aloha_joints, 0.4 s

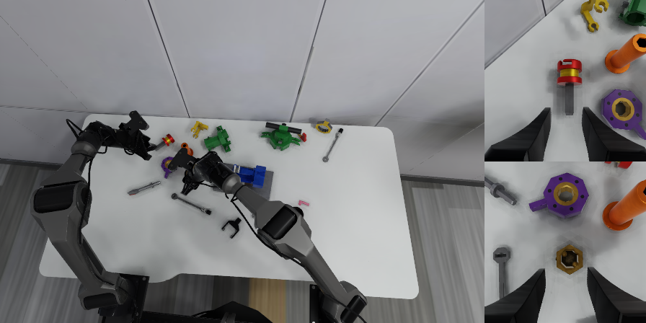R joints 49 143 -120 7 48 -19, 373 148 44, 19 38 -91, 89 -45 0, 44. L joints 13 124 -86 -37 47 82, 477 309 66, 33 -37 -87, -73 -69 2, 35. Camera 58 -45 958, 38 3 -92, 5 -100 -1
[0.220, 2.162, -1.493, -0.652, 0.816, 1.439, 0.35, 0.858, 2.496, -2.095, 0.115, 0.831, -0.325, 0.44]

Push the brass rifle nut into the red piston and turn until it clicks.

[0.220, 2.162, -1.493, -0.652, 0.816, 1.439, 0.37, 0.857, 2.559, -2.145, 0.114, 0.806, -0.330, 0.44]
